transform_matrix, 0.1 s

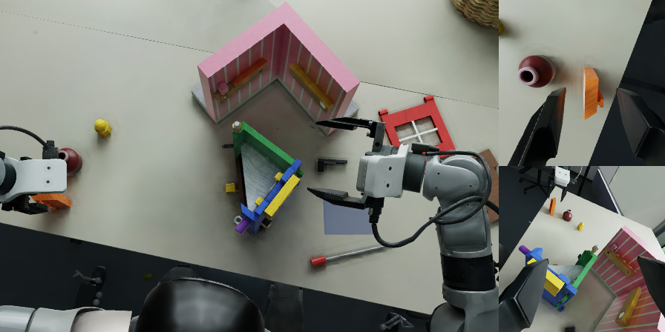R 280 -85 260, 6 95 -31, 91 7 40, 82. L 183 324 88, 6 -24 -97, -97 -24 0, 46. Camera 77 -32 936, 25 5 -97, 20 -98 0
right matrix: -0.402 0.914 0.057 0.280 0.305 0.075 0.949 -0.085 0.863 0.399 -0.309 0.260; gripper: 0.082
left matrix: 0.238 -0.970 0.057 0.183 -0.940 -0.245 -0.237 0.324 0.244 0.003 -0.970 0.088; gripper: 0.046

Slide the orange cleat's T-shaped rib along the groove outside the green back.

right matrix: -0.402 0.914 0.056 0.280 0.303 0.075 0.950 -0.085 0.864 0.399 -0.307 0.260; gripper: 0.083
left matrix: 0.244 -0.969 0.040 0.183 -0.939 -0.246 -0.242 0.319 0.244 0.022 -0.970 0.072; gripper: 0.047
